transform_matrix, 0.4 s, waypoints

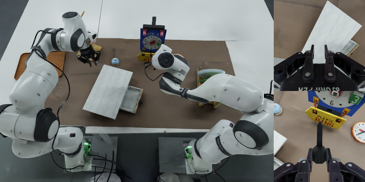R 478 -92 257, 56 9 -82, 28 -96 9, 26. L 443 281 279, -8 -8 -99, 22 -97 6, 28. Camera -168 -4 1145, 44 1 -90, 2 -100 0
right matrix: 0.780 0.279 0.559 0.478 0.279 -0.956 0.087 -0.092 0.559 0.088 -0.824 0.257; gripper: 0.026
left matrix: 0.972 0.224 -0.075 0.443 0.218 -0.973 -0.077 0.281 -0.090 0.058 -0.994 0.279; gripper: 0.028

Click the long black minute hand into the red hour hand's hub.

right matrix: 0.526 0.326 0.785 0.516 0.664 -0.735 -0.140 -0.086 0.532 0.595 -0.603 0.246; gripper: 0.000
left matrix: 0.992 0.126 0.003 0.431 0.126 -0.992 0.001 0.317 0.003 0.000 -1.000 0.276
